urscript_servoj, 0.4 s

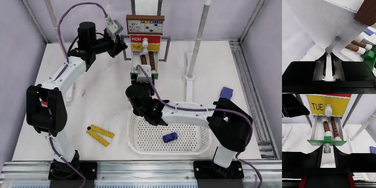R joints 62 98 61 21 64 12, 338 -3 208, 99 -7 -13, -7 -100 5, 36. L joints -14 103 85 0 39 19, 487 85 260, 56 -79 -25, -82 -55 -11, 12. Camera -175 0 944, 51 2 -86, 0 -100 -2
servoj([1.0750, 1.7164, 1.0580, 0.3691, 1.1233, 0.2165]) # right
rq_move(152) # right
servoj([-0.2432, 1.8014, 1.4852, -0.0086, 0.6837, 0.3328]) # left
rq_move(219) # left

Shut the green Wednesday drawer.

servoj([0.9292, 1.8033, 1.2325, 0.3512, 0.9772, 0.1773]) # right
rq_move(151) # right
servoj([-0.2499, 1.7669, 1.4829, -0.1150, 0.7411, 0.3031]) # left
rq_move(255) # left
